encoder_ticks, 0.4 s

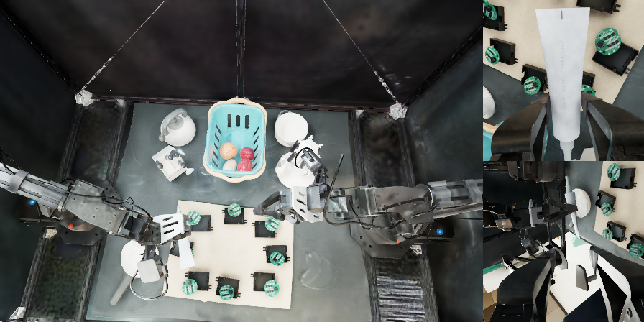R joints 8 -25 24 -13 38 105, -35 -68 336, 0 82 -57, 0 -57 -82, 33. L joints -17 -17 34 8 49 57, -75 130 181, -4 -43 -90, -23 88 -41, 29. Camera -149 -20 959, 34 1 -94, 4 -100 1
2143,1760,2317,1904,2475,3245,33,1853,1856,2436,2138,2611,2696,29

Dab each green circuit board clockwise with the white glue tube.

2143,1760,2317,1904,2475,3245,32,1882,1857,2399,2149,2567,2500,12
